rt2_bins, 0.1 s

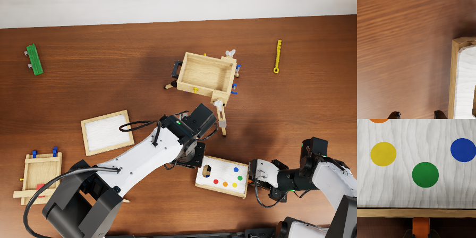R 163 -196 23, 11 62 -78, 96 -27 -8, 9. L 229 -5 63, 0 -14 -99, -25 -96 13, 21. Camera 27 32 896, 37 -2 -93, -5 -100 0

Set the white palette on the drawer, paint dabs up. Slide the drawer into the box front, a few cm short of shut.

0 128 121 133 127 127 126 255 128 128 131 126 126 128 197
